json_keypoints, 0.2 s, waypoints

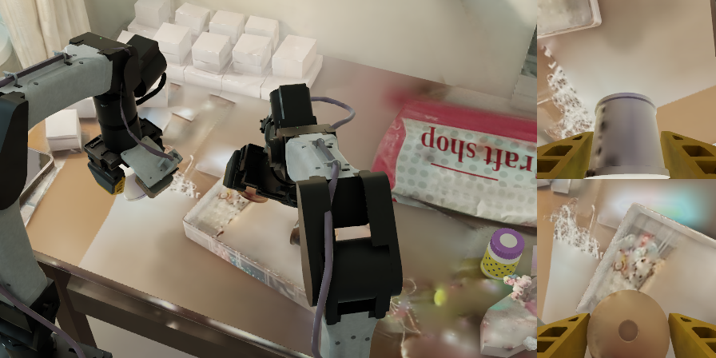R 337 12 106, 26 50 -83, 30 -86 -42, 57. L 282 198 112, -1 -2 -100, -92 40 0, 48. Camera -385 -273 1052, 60 22 -77, 34 -94 0
{"right": {"points": [305.9, -47.4, 205.0, 325.2, 45.4, 121.8, 348.7, -20.9, 89.4]}, "left": {"points": [283.2, 200.5, 232.3, 251.2, 211.3, 112.3, 313.2, 184.3, 112.4]}}

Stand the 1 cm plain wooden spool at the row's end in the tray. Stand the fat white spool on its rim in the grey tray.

{"right": {"points": [308.9, -64.0, 246.6, 339.0, 27.5, 168.7, 345.2, -23.8, 135.2]}, "left": {"points": [297.9, 188.2, 236.5, 267.2, 174.9, 118.3, 316.3, 155.2, 119.6]}}
